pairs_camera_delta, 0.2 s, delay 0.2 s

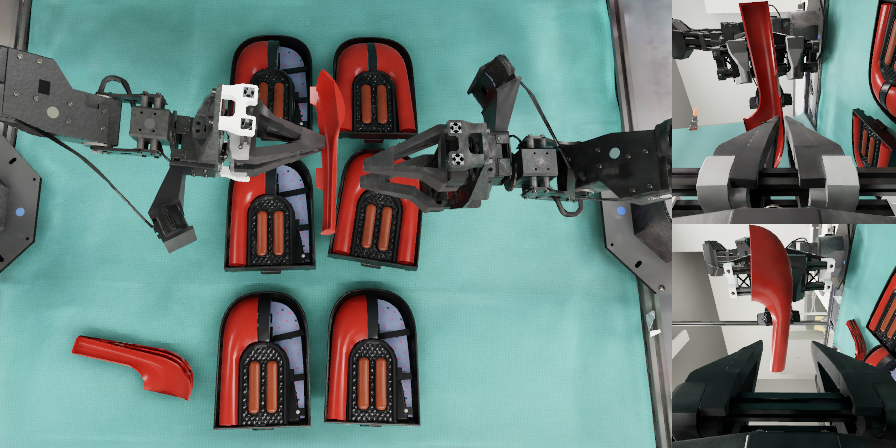R 38 -52 603, -100 0 -3, -3 24 97, 44. L -24 -82 611, 98 8 15, -17 22 96, 3. Camera 791, 1 -23 -97

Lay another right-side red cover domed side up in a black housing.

R: position x=-37 y=+8 z=-4 rotation rx=-3.6 ry=-8.4 rz=-0.5 grip=-7 | L: position x=+0 y=+0 z=+0 rotation rx=-0.1 ry=-0.1 rz=+0.0 grip=-3
